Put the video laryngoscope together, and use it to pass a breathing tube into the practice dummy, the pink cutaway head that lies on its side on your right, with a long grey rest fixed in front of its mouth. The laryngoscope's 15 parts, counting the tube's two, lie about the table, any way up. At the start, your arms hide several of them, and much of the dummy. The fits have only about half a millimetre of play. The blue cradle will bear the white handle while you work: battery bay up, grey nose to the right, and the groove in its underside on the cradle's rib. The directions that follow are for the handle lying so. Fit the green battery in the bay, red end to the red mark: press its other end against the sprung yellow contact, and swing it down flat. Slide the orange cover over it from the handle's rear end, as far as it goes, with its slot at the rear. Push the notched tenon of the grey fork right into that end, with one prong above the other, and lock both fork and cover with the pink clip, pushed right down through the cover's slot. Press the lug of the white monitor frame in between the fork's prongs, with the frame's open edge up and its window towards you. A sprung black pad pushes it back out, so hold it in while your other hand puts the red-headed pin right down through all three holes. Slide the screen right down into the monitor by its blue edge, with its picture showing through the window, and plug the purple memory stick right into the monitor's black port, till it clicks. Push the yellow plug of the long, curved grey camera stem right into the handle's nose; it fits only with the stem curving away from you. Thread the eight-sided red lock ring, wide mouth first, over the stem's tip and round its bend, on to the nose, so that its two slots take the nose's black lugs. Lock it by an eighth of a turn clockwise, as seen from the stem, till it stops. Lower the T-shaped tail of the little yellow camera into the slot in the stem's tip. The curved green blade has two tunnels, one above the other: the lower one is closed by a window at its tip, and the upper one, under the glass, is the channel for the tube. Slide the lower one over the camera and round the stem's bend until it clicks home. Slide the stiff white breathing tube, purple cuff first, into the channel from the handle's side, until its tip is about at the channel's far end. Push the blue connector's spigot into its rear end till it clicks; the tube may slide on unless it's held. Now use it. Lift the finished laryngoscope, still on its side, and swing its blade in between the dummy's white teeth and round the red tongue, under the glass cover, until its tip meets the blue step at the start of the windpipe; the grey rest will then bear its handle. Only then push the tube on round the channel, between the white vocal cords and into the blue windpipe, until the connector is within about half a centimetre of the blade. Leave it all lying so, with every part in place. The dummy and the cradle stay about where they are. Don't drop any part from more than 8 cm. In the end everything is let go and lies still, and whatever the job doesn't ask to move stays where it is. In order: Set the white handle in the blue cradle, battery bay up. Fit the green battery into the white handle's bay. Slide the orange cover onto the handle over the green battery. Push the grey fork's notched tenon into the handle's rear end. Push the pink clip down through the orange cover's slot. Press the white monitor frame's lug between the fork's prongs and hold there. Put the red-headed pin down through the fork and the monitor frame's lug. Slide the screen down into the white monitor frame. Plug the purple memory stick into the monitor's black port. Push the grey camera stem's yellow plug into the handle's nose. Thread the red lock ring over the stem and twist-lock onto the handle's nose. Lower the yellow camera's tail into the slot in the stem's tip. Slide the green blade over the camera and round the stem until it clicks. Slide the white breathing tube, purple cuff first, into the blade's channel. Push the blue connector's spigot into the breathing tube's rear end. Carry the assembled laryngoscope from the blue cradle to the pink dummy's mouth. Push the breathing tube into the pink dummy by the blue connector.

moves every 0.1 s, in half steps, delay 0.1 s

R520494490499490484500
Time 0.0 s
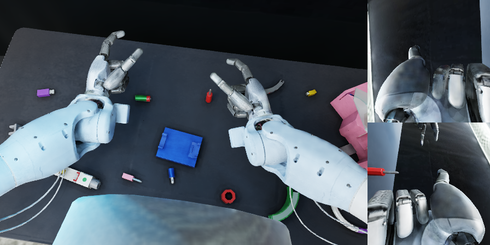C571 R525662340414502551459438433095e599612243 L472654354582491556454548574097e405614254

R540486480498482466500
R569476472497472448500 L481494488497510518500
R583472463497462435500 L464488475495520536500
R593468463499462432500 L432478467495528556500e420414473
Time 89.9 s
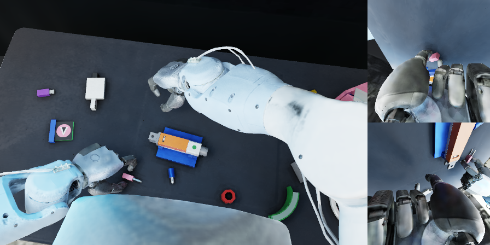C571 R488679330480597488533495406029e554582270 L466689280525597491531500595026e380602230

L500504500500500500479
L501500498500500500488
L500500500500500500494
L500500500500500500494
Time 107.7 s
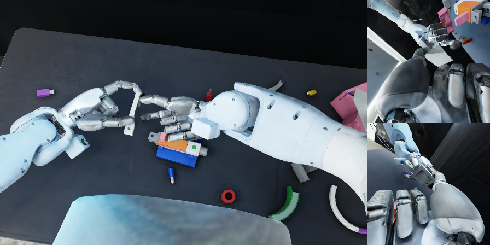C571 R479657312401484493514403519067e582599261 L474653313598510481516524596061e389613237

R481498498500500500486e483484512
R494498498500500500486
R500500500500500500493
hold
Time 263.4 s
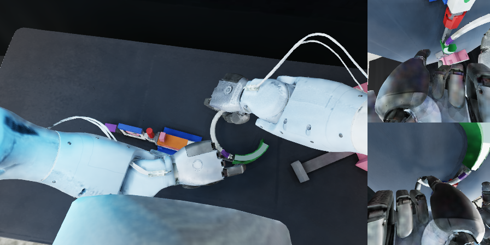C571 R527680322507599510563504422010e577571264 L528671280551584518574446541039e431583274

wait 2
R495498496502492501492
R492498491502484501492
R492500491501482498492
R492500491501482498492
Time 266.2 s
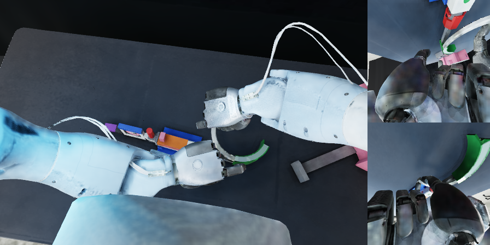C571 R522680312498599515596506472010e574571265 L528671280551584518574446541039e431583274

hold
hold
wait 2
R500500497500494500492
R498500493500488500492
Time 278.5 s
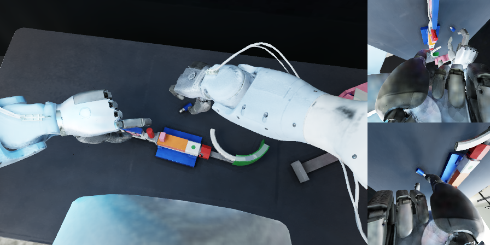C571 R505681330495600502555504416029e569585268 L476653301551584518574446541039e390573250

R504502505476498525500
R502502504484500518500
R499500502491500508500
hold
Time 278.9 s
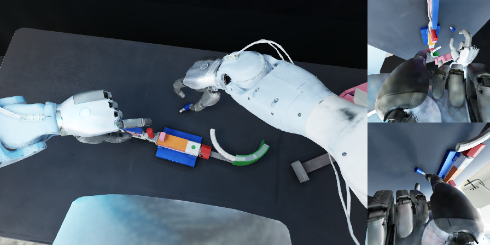C571 R506681331479597486555500417031e570592267 L476653301551584518574446541039e390573250

hold
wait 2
R498512499
R497522498
R494534495502502501500
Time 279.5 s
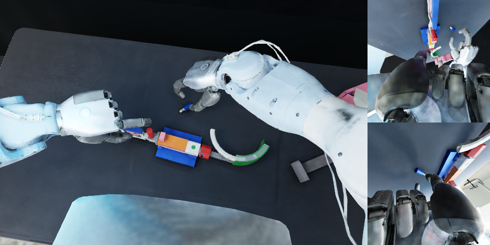C571 R505683331479597485555499416031e569594267 L476653301551584518574446541039e390573250

R494542495
R496536495
R495526496
R498514499500500500484
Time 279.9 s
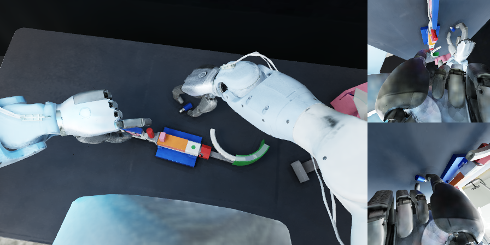C571 R504690330478597486554500416031e567599267 L476653301551584518574446541039e390573250

R498506499500500500484
R500502500500500500476
R500502500500500500485
R500500500500500500490
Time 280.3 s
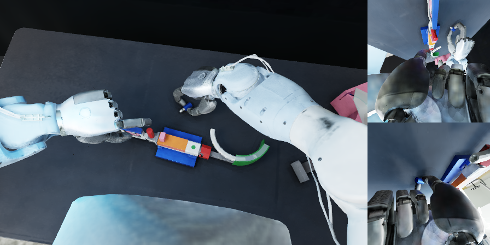C571 R504691330478597486554500416012e566600267 L476653301551584518574446541039e390573250

R500500500500500500490
R500500500500500500490
R500490500
R500480500
R502470504
R502466501
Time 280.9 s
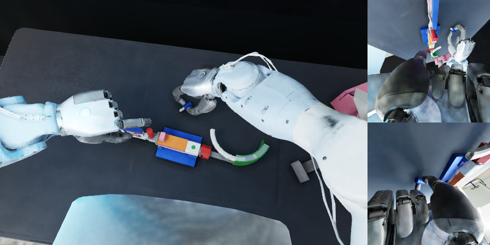C571 R504689330478597486554500416012e567598267 L476653301551584518574446541039e390573250

R502474501
R502482501
R502490501
R502496501
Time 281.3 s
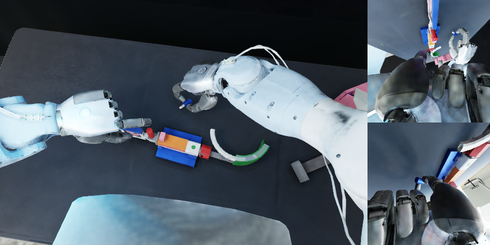C571 R504684330478597486554500416012e569594267 L476653301551584518574446541039e390573250

hold
hold
R502502501502514501490
R500506500506526502490
R500508500508540503490
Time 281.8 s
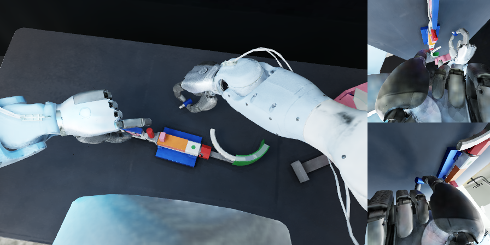C571 R504684330477597487551500414012e570594267 L476653301551584518574446541039e390573250

R501508498509552504490
R503510500509554504490
R501510498508554506490
R500510497508548506490
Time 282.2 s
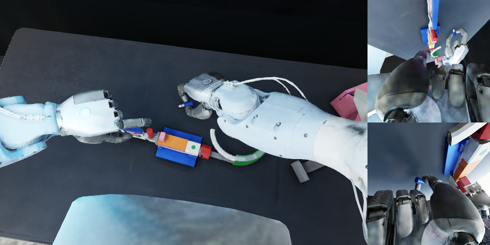C571 R504686330473596504513508401012e577594264 L476653301551584518574446541039e390573250

R502510497508542503490
R501506498506532502490
R497504498505522504490
R498502499503510502490
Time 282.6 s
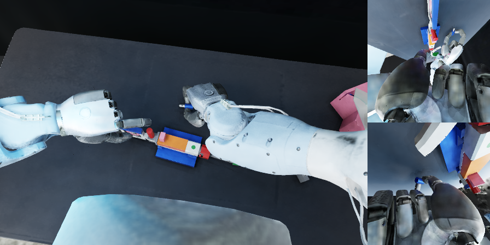C571 R505687330473595517484513402012e577597264 L476653301551584518574446541039e390573250

Re492492504
Re494490505
hold
hold
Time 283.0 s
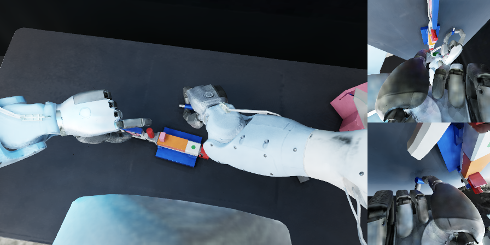C571 R505688329473595519482514403012e576596264 L476653301551584518574446541039e390573250

hold
R498506499
R498514499
R500518500503500500490
R500516500
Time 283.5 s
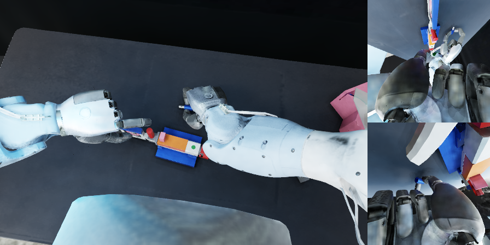C571 R505689329473595519482514403012e575597264 L476653301551584518574446541039e390573250

R500510500e486496505
Re488492506
hold
hold
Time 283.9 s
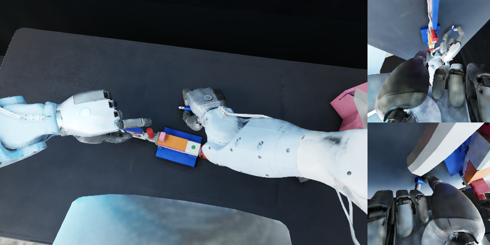C571 R505691329473594520482515403012e573597265 L476653301551584518574446541039e390573250

hold
R500500500501500498514
R500500500501500498505
hold
hold
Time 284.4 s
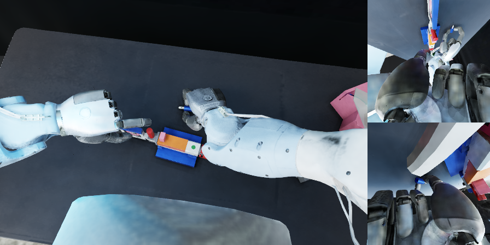C571 R505691329474594520482516403017e573597265 L476653301551584518574446541039e390573250

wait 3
R500498500500500500511
R500496500500500500511
R500498500500500500506
hold
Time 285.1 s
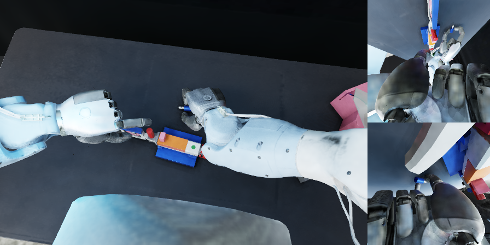C571 R504691329474594520482516403023e573597265 L476653301551584518574446541039e390573250

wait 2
R504484498 L515502514495486504500
R505470496 L531506526488472509500
R518450496 L548518539481460518500
R529438494 L560530550476450522500
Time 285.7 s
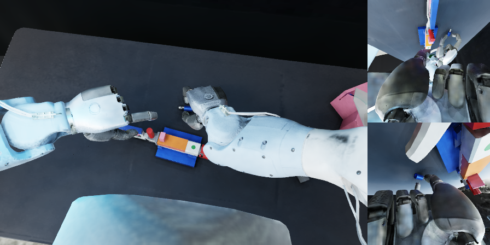C571 R505688329474594520482516403024e575595265 L479654304546586520571451551039e391572252

R564442495e546432485 L567542551476448522500
R592452491e558432473 L568552549475448524500
R606466492 L568558549475448524494
R609480492 L568562549475448524494
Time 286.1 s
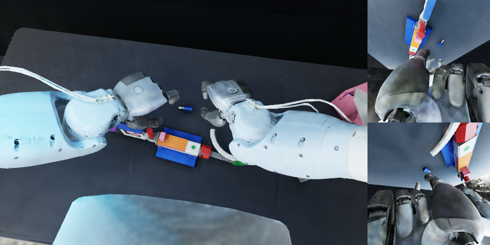C571 R520675327474594520482516403024e586582261 L493663317520597515546477586039e409574265

R599498492 L560566543477454520500
R586510492 L556566535480460517500
R562514494 L542552524486472512500
R544514498 L531538516490482507500
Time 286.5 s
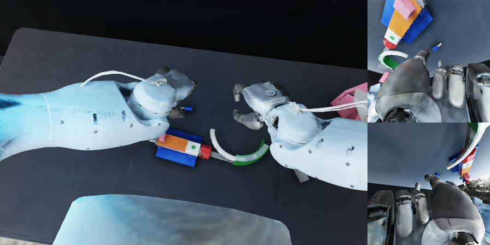C571 R539675325474594520482516403024e597579253 L505676327503600504517496598035e430583273

R521508498e501496498 L514520508495490504500
R506502499e495494504 L507506500e516496502
R496498502 Le509490502
hold
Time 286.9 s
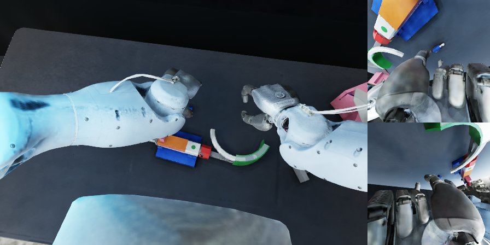C571 R543677325474594520482516403024e599578252 L508680328501600500511500599035e437586274

hold
hold
L500510500
L500520500
L501534498
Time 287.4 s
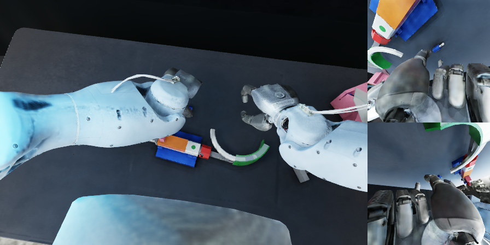C571 R543677325474594520482516403024e598578252 L508681329501600501511499599035e437586274

L501542498
L501536498e521514498
L501524498e520506500
L503512500500502500483
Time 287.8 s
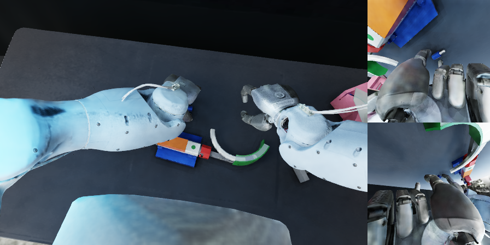C571 R543677325474594520482516403024e598578252 L508689328501600500511500599035e441590274

L500510500499502502483
L500504500499500502477
L501502498500500500485
L500500500500500500490
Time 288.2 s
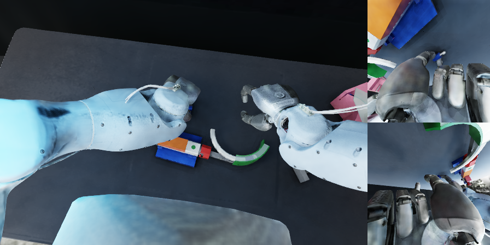C571 R543677325474594520482516403024e598578252 L508690328500600500512500599012e442591274

L500500500500500500490
L498500499500500500490
L498490499
L500480500
L499470502
L499466502
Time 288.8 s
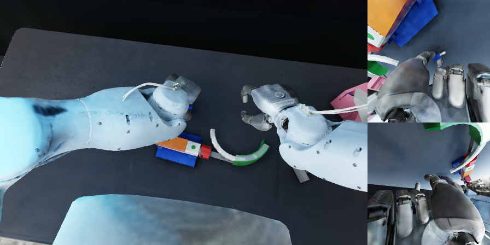C571 R543677325474594520482516403024e598578252 L508687328500600500512500599012e441589274

L499472502
L500480500
L498492499e507482500
L499498502e509486502
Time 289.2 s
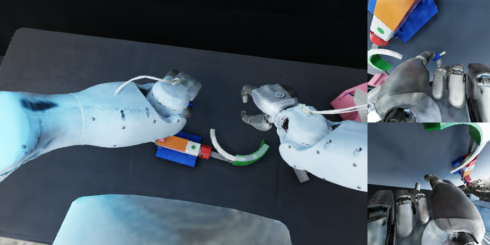C571 R543677325474594520482516403024e598578252 L508683328500600500512500599012e439586274

hold
hold
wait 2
L500506497502514501490
L501512496503526500490
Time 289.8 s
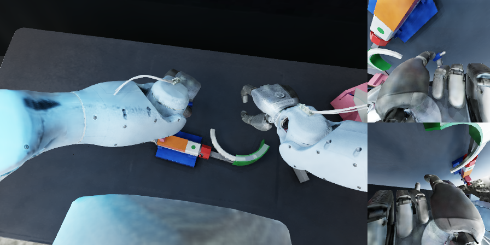C571 R543677325474594520482516403024e598578252 L508683328500600500514500599012e441584275

L499516494504534501490
L496518495504540501490
L498514496502532501490
L500512497502522501490
